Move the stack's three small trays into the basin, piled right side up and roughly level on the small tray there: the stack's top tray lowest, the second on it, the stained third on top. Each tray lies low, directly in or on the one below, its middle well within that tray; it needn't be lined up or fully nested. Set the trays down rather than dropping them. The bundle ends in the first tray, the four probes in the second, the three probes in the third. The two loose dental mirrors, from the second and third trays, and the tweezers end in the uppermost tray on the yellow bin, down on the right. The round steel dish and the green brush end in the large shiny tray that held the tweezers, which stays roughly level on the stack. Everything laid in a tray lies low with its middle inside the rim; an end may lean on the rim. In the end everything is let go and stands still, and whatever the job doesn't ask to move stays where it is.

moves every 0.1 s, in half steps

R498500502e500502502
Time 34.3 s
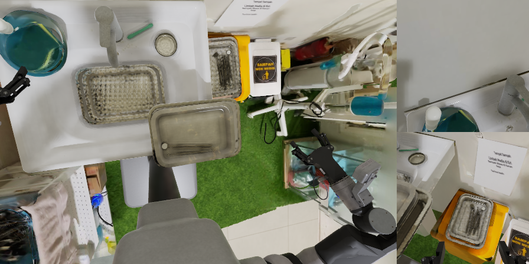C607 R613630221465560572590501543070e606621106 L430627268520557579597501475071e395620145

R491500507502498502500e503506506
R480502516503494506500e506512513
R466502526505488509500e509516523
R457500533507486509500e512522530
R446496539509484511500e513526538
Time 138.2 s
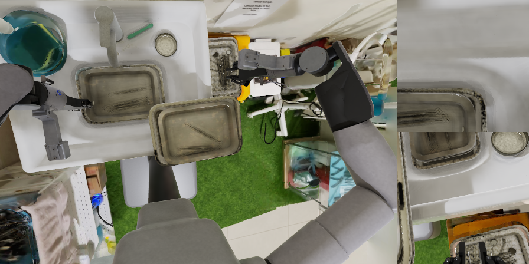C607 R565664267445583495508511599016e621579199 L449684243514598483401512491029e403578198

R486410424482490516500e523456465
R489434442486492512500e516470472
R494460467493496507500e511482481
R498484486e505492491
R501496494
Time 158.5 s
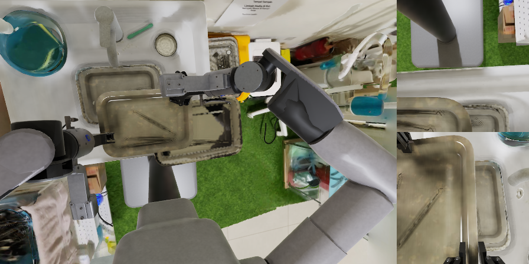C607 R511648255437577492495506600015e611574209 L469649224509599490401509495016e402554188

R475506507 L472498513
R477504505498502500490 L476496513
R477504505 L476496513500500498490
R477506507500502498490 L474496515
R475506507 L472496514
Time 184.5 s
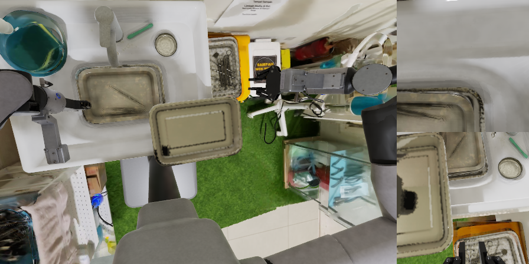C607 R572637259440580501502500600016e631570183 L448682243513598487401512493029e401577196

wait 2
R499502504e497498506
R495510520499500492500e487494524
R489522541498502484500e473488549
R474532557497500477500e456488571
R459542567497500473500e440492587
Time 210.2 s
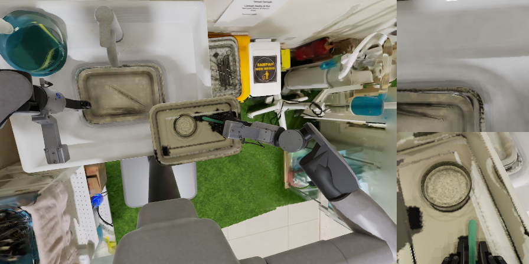C607 R553667231440579514523500597020e638586162 L448682243513598487401512493029e401577196

hold
hold
R502488502 L500488500500500500540
R502476502 L500478500500500500540
R503468504 L500472500500500500528
R503466504 L500472500500500500509
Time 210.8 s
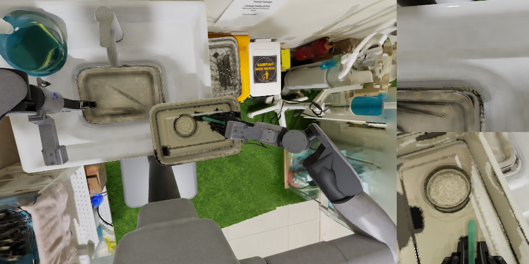C607 R553663231440579513522501597020e638585161 L448679243513598486401512492069e401575195

R503466506 L500470500
R503468506 L498470500
R503470504 L498474500
R503470504502502500540 L500476500
R503468504502502500540 L500474500
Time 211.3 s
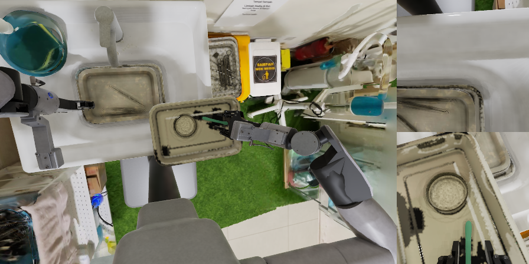C607 R554655232440579514523500597042e638584158 L448672243513598486401512492070e400572193

R503468504500500500536 L498470500
R503468504500500502518 L498470500
R503468506502500502507 L500472500
R505468507 L500472500
R503470506 L498474500
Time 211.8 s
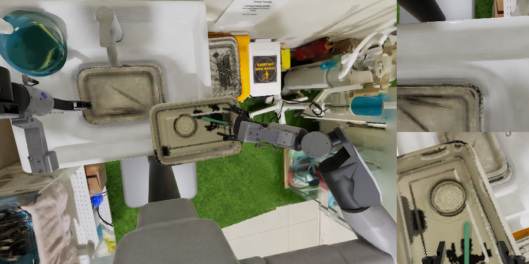C607 R555648232440579513523501597069e638583157 L448665243513598486401512492070e400569192

R501482504 L498486502
R500492502 L498496500
hold
hold
hold
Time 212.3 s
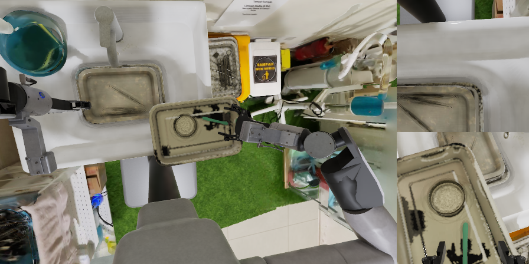C607 R555647233440579514523500597069e638583156 L448663243513598487401512492070e400568192

hold
hold
hold
hold
hold
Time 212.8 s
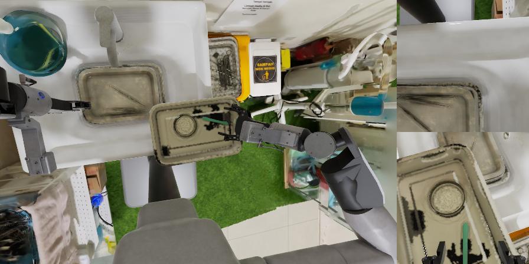C607 R555647233440579514523500597069e638583156 L448663243513598487401512492070e400568191

hold
hold
hold
hold
hold
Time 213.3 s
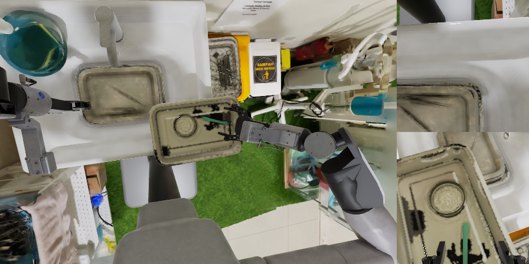C607 R555647233440579514523500597069e638583156 L448663243513598487401512492070e400568191

done
